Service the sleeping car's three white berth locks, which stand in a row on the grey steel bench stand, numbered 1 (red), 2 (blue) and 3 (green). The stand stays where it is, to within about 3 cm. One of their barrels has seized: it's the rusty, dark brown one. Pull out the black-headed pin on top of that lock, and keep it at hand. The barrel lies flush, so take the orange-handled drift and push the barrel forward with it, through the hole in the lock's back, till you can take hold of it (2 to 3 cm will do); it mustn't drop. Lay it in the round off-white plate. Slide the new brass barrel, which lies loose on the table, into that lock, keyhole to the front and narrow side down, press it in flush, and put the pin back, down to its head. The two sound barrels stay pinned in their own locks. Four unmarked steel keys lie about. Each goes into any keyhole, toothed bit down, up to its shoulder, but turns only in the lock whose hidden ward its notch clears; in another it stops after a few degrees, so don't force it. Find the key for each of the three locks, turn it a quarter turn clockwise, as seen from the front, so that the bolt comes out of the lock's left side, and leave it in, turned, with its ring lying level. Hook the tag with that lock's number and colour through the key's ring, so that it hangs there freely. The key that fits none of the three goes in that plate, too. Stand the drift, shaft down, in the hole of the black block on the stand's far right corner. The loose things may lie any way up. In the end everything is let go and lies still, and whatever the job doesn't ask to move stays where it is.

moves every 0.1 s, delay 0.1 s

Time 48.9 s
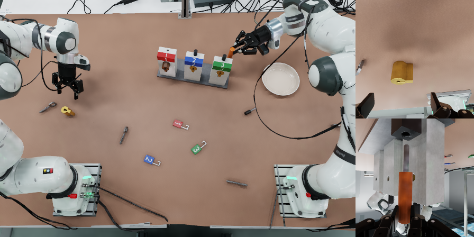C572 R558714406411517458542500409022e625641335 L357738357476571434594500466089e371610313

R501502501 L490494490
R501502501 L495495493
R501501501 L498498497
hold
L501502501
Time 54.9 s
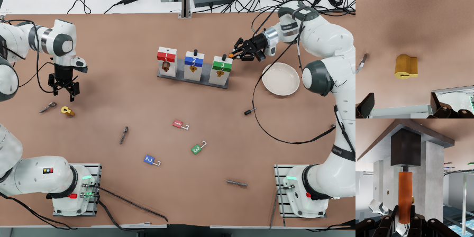C572 R559727407411514457543500410022e626652339 L354736354474571434593500463089e371608311

R500505501
R500505501
R500504501
R500502500
hold
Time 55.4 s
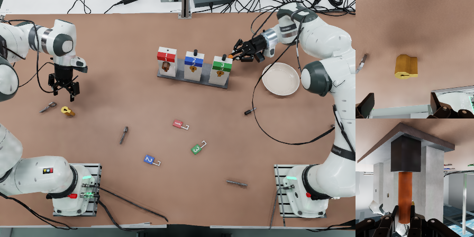C572 R559729407410513458543500410022e626654339 L354736354474571434593500463089e371608311

hold
hold
R500502500501499500514
R500502500501499500514
R500502500501499500514
R500501500501500499508
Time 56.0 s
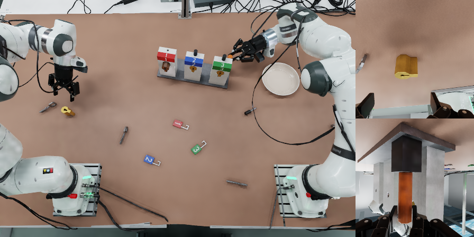C572 R559730407410513457543501410031e627654340 L354736354474571434593500463089e371608311

hold
R501498499
R501497499
R501498498
R501498498
R501498498
R500497499
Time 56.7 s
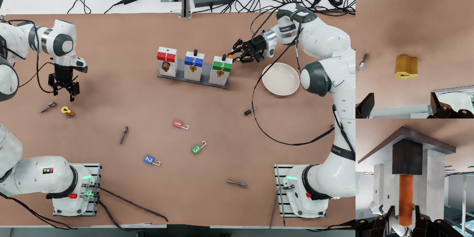C572 R559730407411514457543501410035e627655340 L354736354474571434593500463089e371608311

R507491502
R513486505
R519480507
R524476509
R519463497504497496527
